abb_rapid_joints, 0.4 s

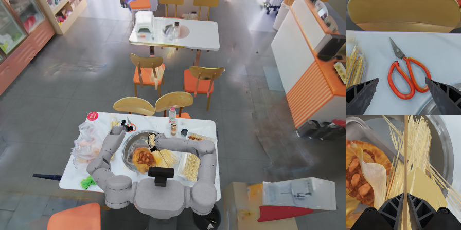R joints -15 -78 -16 -83 128 38 -49, 415 78 79, 21 15 -97, 57 -82 0, 4. L joints 53 -47 -45 -60 -64 35 9, 597 368 65, 64 2 -76, 3 -100 0, 72. Camera -169 -43 1407, 57 2 -82, 7 -100 3
T_ROB_R: MoveAbsJ [-15.3,-77.6,-15.5,-82.5,127.7,37.7,-48.6], vmax, fine, tool0;
T_ROB_R: g_MoveTo 4.1;
T_ROB_L: MoveAbsJ [52.6,-46.8,-45.2,-60.2,-64.3,35.1,9.2], vmax, fine, tool0;
T_ROB_L: g_MoveTo 72.0;

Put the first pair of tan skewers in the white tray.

T_ROB_R: MoveAbsJ [-15.3,-75.3,-14.8,-85.2,127.6,37.9,-49.3], vmax, fine, tool0;
T_ROB_R: g_MoveTo 0.0;
T_ROB_L: MoveAbsJ [52.9,-47.4,-45.4,-61.2,-64.8,35.4,10.9], vmax, fine, tool0;
T_ROB_L: g_MoveTo 66.7;
